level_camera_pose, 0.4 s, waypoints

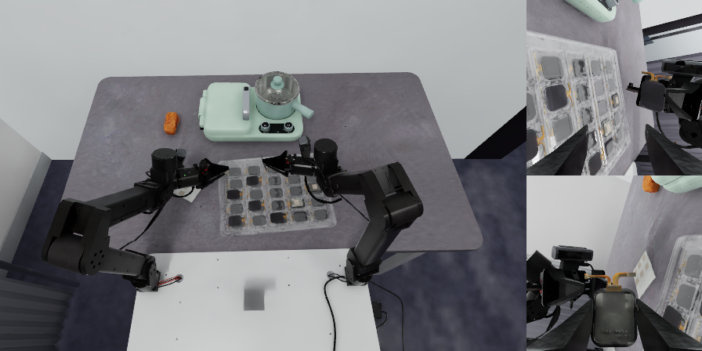R 24 768 463, -97 14 20, 20 94 29, 33. L -110 775 435, 86 33 38, 39 -91 -10, 45. Camera 916, 1 88 48, 100 -2 0
R506692366403514520520594529033 L472694359586533538539409490045

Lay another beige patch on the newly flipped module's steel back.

R515699367407537498528574561027 L459703359569564532572435475046
